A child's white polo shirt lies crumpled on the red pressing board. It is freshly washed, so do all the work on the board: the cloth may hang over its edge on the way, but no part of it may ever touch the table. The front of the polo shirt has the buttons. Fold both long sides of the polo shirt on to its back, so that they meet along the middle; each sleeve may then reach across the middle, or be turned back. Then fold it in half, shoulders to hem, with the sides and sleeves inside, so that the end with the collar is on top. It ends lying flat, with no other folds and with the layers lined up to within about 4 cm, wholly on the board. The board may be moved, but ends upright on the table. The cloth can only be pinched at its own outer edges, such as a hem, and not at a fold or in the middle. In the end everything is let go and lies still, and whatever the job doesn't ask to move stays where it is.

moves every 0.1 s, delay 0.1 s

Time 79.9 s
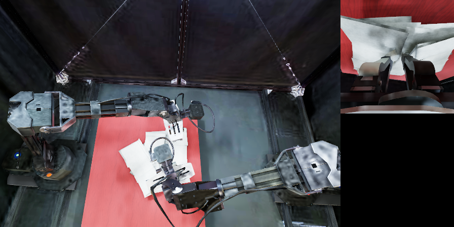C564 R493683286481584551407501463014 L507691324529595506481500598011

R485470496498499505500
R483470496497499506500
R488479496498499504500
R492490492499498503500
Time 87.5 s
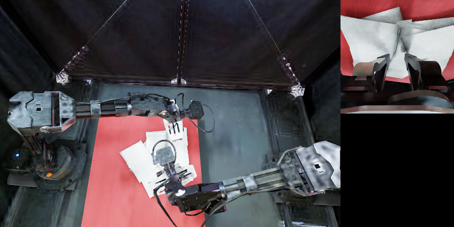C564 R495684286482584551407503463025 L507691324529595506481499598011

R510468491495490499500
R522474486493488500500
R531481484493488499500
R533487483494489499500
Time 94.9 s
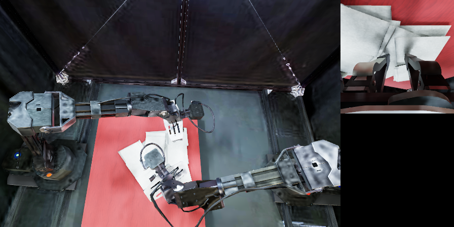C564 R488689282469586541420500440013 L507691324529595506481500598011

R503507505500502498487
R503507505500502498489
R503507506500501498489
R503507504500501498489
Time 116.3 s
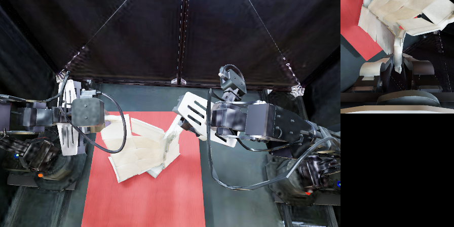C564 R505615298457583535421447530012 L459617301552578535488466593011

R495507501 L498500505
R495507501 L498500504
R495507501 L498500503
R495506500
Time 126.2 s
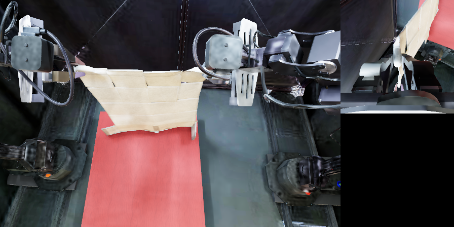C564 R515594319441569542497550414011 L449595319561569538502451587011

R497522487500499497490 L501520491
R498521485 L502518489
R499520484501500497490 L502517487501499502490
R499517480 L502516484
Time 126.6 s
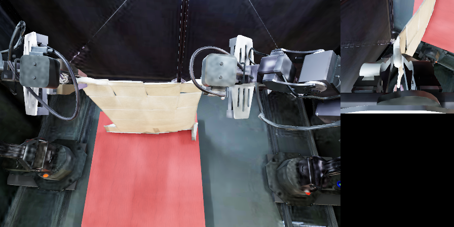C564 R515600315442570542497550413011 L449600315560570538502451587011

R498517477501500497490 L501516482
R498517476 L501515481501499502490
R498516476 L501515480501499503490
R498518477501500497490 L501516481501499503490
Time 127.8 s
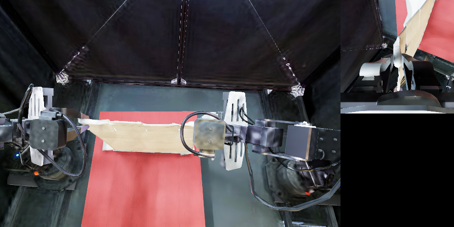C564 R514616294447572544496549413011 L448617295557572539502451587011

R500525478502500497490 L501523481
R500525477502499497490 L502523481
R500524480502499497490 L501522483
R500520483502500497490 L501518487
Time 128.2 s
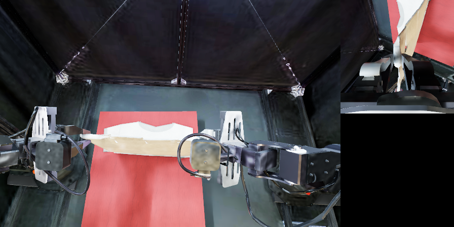C564 R514622288448573544497549413011 L448623289557573539502451587011

R499518486502500497490 L501515490
R499516488502499497490 L501512492
R499517490502499497490 L502510493
R499516491502500497490 L501509495
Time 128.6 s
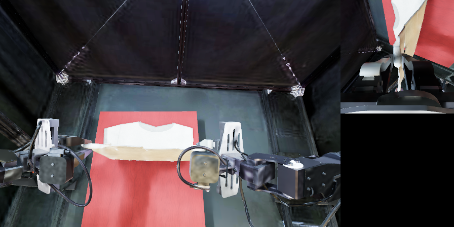C564 R514625284448574544496549413011 L448627285556573540502451587011

R498515492502500497490 L501508495
R498515492503499497490 L502508495
R499515491503499497490 L502508495
R498513493503499497490 L501506497
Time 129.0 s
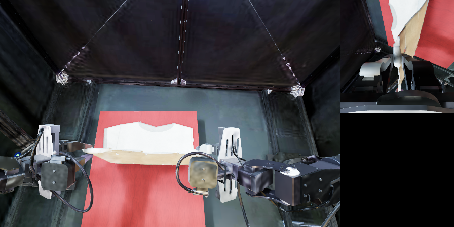C564 R514627282449574544496549413011 L448629283556573540502451587011

R498511495502499497490 L501504498
R499509496502499497490 L501503500
R499509497502500498490 L501502501
R499509497502500498490 L501501501
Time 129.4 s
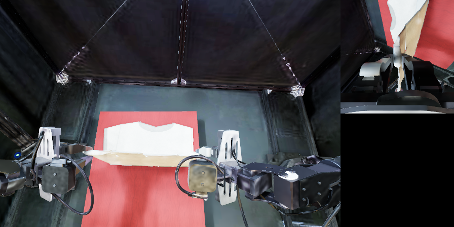C564 R514628282449574544496549413011 L448630283556573540502451587011

R499509497502500498490 L501501501
R499506498
R500503499
hold
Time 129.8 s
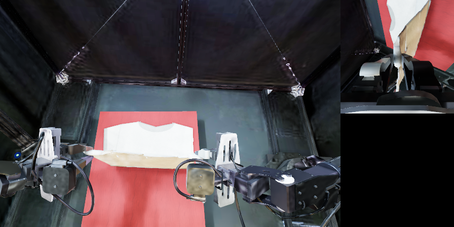C564 R514630281450574545497551414011 L448630283556572541502450586011

hold
hold
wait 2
R500509488500500499509 L500509488500500500509
R500518476500500498500 L500518476
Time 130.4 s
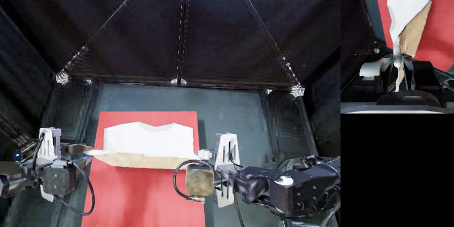C564 R514631281451574545497551414012 L448631282556572541500450586011

R500520472 L500520473
R500522472501500498500 L500522473
R500524473501501498500 L501525472
R500523474 L501523473
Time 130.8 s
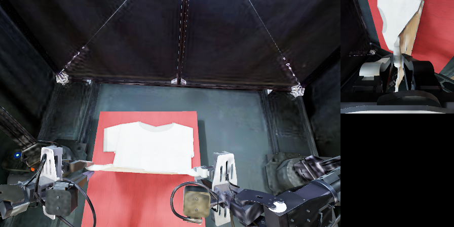C564 R513640269453575546498551414012 L448640271556571542501449586012

R500525474500501498500 L500525473
R500527474499501497500 L500528473499501500500
R500527475499501497500 L500528473
R501529475498501497500 L501530474497501500500
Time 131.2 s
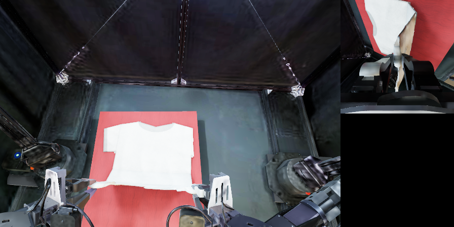C564 R513649260455577546498550414012 L448649261557571541501450586012

R500531475497501498500 L501532475496501501500
R500533475497501498500 L501534475496501501500
R499524483497501498500 L500524482497500501500
R500524483497501498500 L500524482497500501500
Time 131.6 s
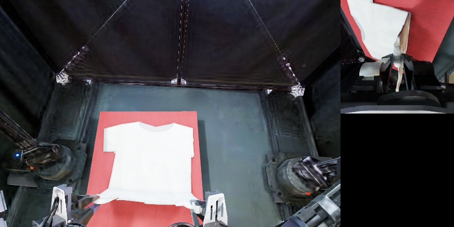C564 R513659253458579544498548412012 L448659254557573538502453588012

R500527480496501498500 L500528480496500500500
R500530478496501497500 L500530479496501500500
R500530477496500497500 L500531478496501500500
R499532476496501497500 L501532477496501500500
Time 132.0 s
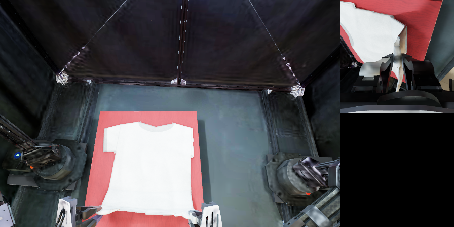C564 R512671245461582541498544410012 L449671246557574535501457590012

R499524481496501498500 L500525482496500500500
R499524480496500498500 L500525482496501501500
R498524479495501499500 L501526481496500500500
R498524480496501499500 L501527482497500500500
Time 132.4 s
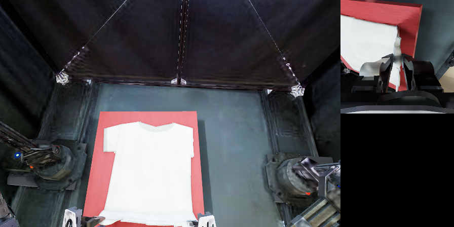C564 R512680239464585539498541409012 L449679240557576532501460592012

R498521481498500499500 L500524483
R497516484 L500521486
R497513485498500500500 L501517488
R497505489498501500514 L501508492499501500514
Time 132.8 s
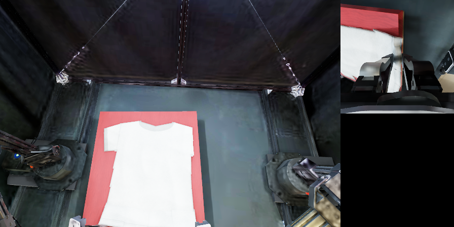C564 R512689234466586539499541409012 L449689235556576532502460592010

R497498494498501500512 L501501495498500500514
R497494496498500501507 L501496497498500500509
R497493498 L501496498
R497493498 L501495498
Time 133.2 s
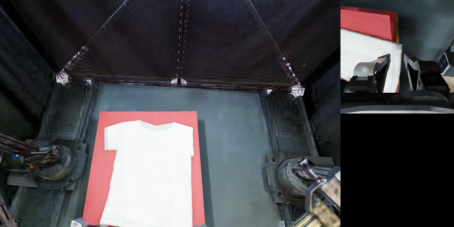C564 R512691233467586538499540408023 L449690235556576532502460592024

R497493498 L501495498
R497493498 L501496498
R509487493 L491488493
R520480487 L482480487
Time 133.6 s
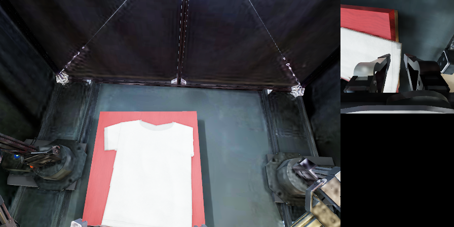C564 R512690233467586538498540408023 L448689234556577532502461592024

R528469486 L473470486
R531463489 L470466490
R521474497 L480476495
R510487501 L491488498
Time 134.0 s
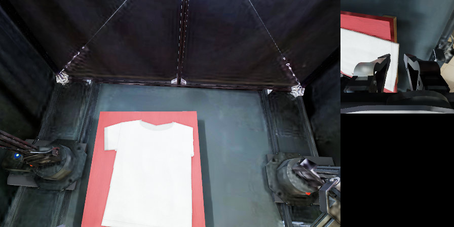C564 R520679227465586537499539408023 L439679230556577531502461592024

R504498503 L499496500
R502499503 L500497500
R503500502 L500498500
R502500503
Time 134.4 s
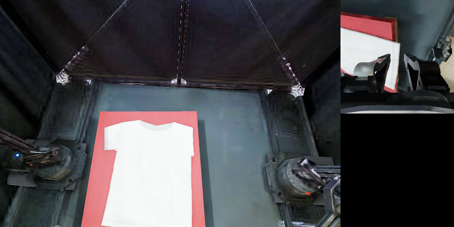C564 R521678228465586537499539408023 L439679230556577531502462592024

R502499503
R501500501
hold
hold
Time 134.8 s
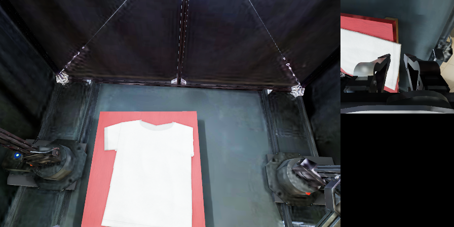C564 R521678228465586537498539408023 L439678230556577531502462592024

hold
R499501508499495497500 L501501509498493503500
R498502515498491495500 L501502518497486506500
R497503520497488493500 L503502526495480508500
R495503523497487493500 L502503528494478509500
R496504522496486492500 L502504527494478509500
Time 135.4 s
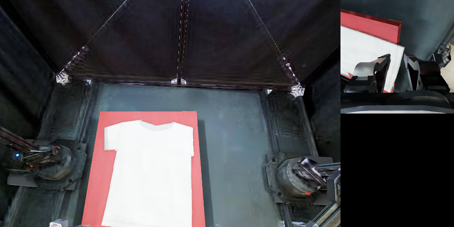C564 R521679235468590529517535408023 L440679238541583537485466593024

R497503522497486492500 L501504527493479509500
R497504522497486491500 L501504528493479509500
R497504522498485491500 L500505528493478509500
R497504522498485491505 L499506529493478508505
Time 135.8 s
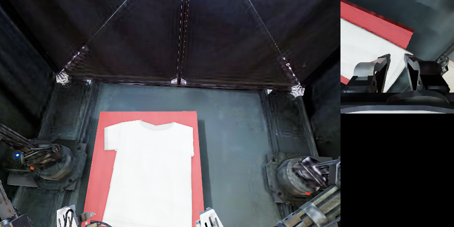C564 R520680242474594521537530412024 L441680247523590537466472590025

R497504521499486491505 L498506529492478508505
R497504521500485491505 L498507529491479508505
R497505522500485491500 L499507529491479508500
R498505522500485491500 L499508528491480508500
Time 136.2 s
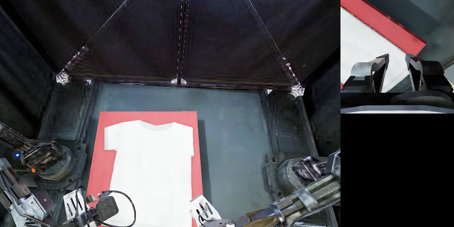C564 R520681250481597517557525421029 L442681257506595531446477581030

R498504522500485491500 L499507528491480507500
R497504522501486491500 L499507527490480506500
R497504522502485491500 L499507527490480506500
R495504521502485491505 L499507527489480505500
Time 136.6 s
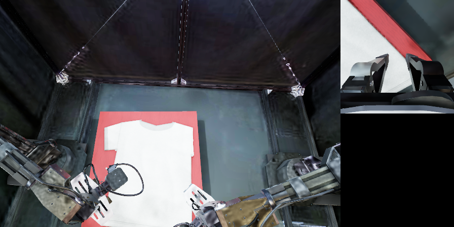C564 R520682257488598516571520433029 L442681265495598521431482570030

R494505520503484491505 L499508527489481505500
R494506521503484491500 L499507527488480505500
R494506521504483491500 L499508526488480504500
R494506522504483491500 L499507526488480503500
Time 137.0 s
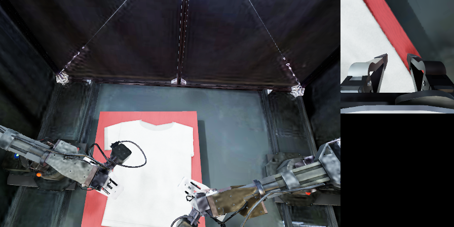C564 R520683265495598518585514449033 L443683275488599505417487554030

R494506523505483491500 L500507525487480503500
R494506524506483492500 L500507526487480502500
R494506524506483492500 L500507526487480501500
R494506522506484493500 L500508524488481501500
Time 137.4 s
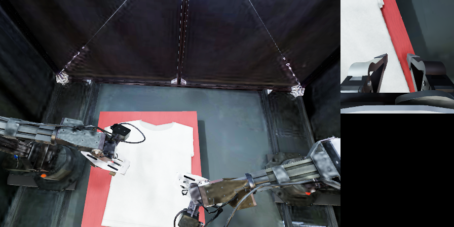C564 R519684273500597525595508470033 L444684284488598487407493535030

R494505519505485494500 L500507520489484501500
R495505516505488495500 L500507515490487500500
R495504509503493497500 L499506507493492501500
R496504508502494497500 L499506506494493501500
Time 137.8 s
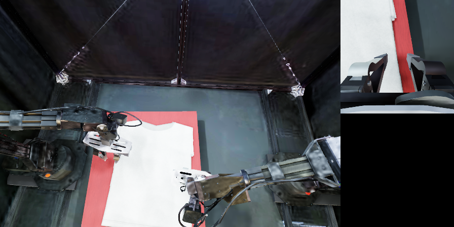C564 R518684279501595531599504485033 L445684291493597475402497520030

R496505507502494497500 L499507505495494501500
R496505508502493497500 L499507507495493501500
R497505509502494497500 L499507506495493501500
R497505509502494497500 L499506505494494501500
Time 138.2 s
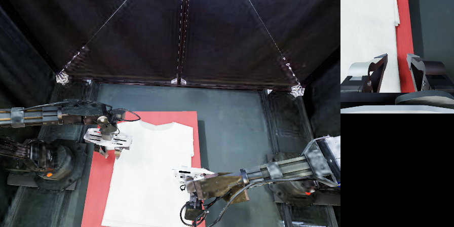C564 R518684281501594533600502491033 L446684294495596472401499514030

R497507508502494497500 L499506506494494501500
R498507506502495497500 L499506504495495502500
R499507504501497497500 L498506501497497502500
R500507502500498497500 L498505499498498502500
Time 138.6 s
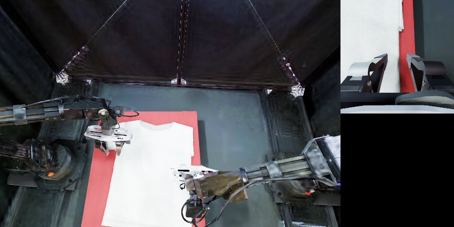C564 R517684283500594535600502496033 L446685296497595468400500509030

R501507502 L498505497498499502500
R501507502 L499505497
R501507501 L498505497498499502500
R500505501 L499504498
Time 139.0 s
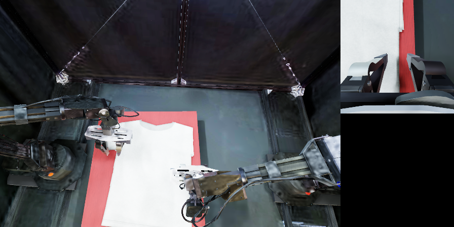C564 R517685284501593535600500497033 L446685296496594467400499509030

R500503500 L499503499
hold
hold
hold
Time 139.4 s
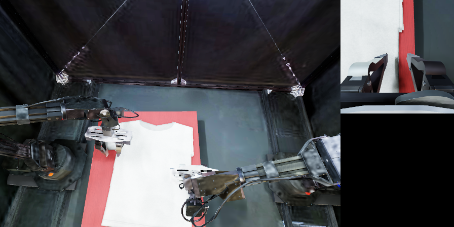C564 R517686284502594535600499497033 L445686295495594466400498508030

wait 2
R499507500 L500508500
R499514500 L500514501
R500517501 L501516500
R502513501 L500511500
R502511501 L500509500
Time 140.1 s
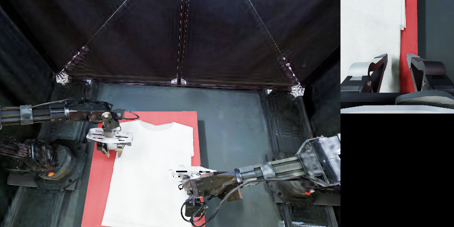C564 R517690284501594535600499498033 L445691295496594466400498508030

R502511501 L500509500
R502511501 L500509500
R502511501 L500508500
R502511501 L500508500
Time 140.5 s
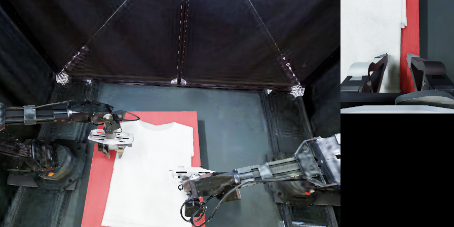C564 R517693283501594535600499498033 L445693295496594466400498508030

R503510501 L500510499
R503509501 L500510500
R504508500 L499509500
R505508500 L499509500500500501505
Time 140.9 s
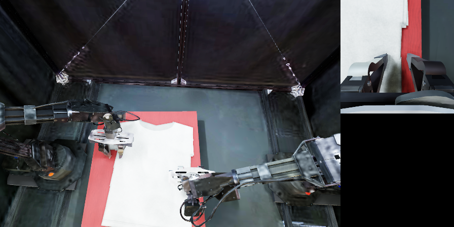C564 R516694284500594535600501498033 L446693295497594466400500508029

R505507500 L498509499500500501505
R505507500 L498508500
R505507500 L499508499
R505507500 L498508500
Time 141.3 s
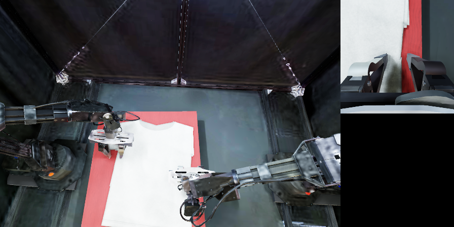C564 R516694284500594535600501498033 L446693295498594465400500507032

R505507500 L498509500
R505507500 L498508500
R505507500 L497508500
R504507499 L497508500
R504507499 L497509500
R504507499 L497508500
R504507499 L497508500
R504507499 L497508500
R504506499 L497507500
R504505499 L497505500
R504506499500501498466 L497506500501501502467
R505506499500501498466 L497506500501501502467
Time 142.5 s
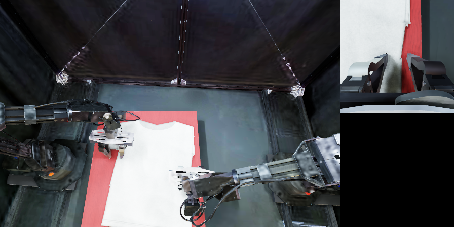C564 R516694284500593536600501498016 L447693295500594465400502506015

R505507499500501498479 L494506500501502503480
R504507499500501498489 L493506500501502503491
R504505499500501499489 L493506501501502503491
R505507499500501498489 L493506500501502504491
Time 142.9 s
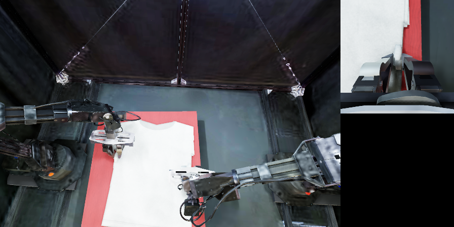C564 R516694284500593536600501497012 L447693295500594465400502506010

R505503506 L493503507501502504491
R504499511 L494500513501502503491
R504498514 L494498517501501503491
R504498512 L495499515
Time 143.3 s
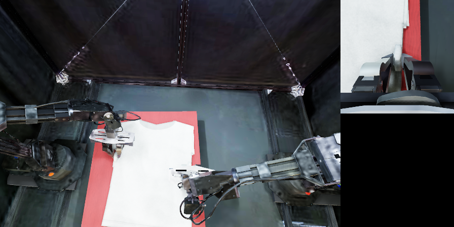C564 R516694287501593536600500497012 L446693297497593465400500508010

R504498510 L498499515
R503499509 L500499513
R503499509 L501499514
R502498509 L501499514
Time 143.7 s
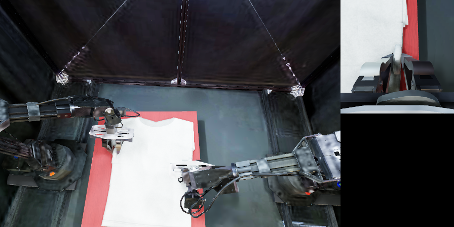C564 R517694291502593536600499496012 L446693300496593465400498507010

R502498509 L501500513
R502498509 L501499513
R501499506 L501499510
R501499502 L501499508
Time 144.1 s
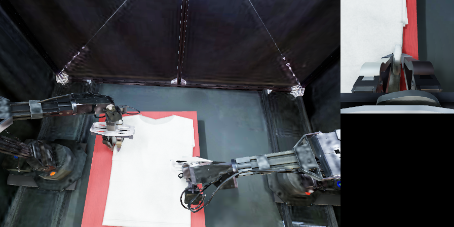C564 R517694293502593536600499496012 L446693303496593464400498507010

R501498501 L501499507
R502498500 L501499506
R502499501 L501499506
R501498500 L501499504
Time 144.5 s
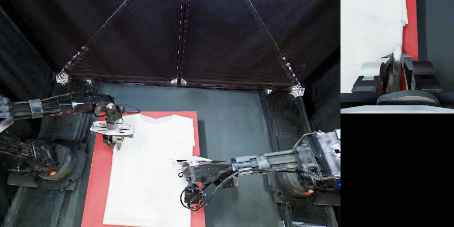C564 R518694293502593536600499496011 L446693304496594465400498507010

L501499502
hold
hold
hold
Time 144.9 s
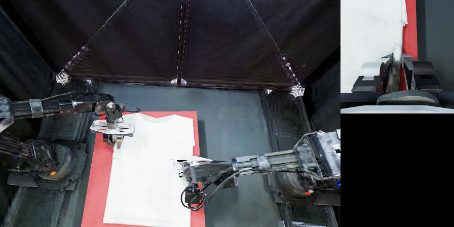C564 R518693293502593536600499496011 L446693304496594466400498507010

hold
R500499501500500501509 L502485499500501501509
L504470499
L504466499500500502500
L508463497500500503500
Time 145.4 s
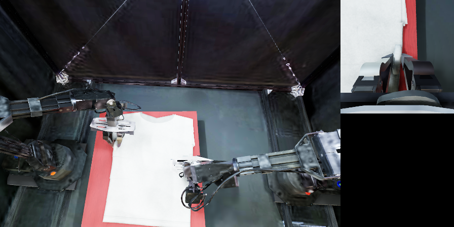C564 R518693293502593535600499497012 L447685305494594466400496507010

L512462497500501504500
L513465496500501504500
L519469496500501504500
L525470497500501505500
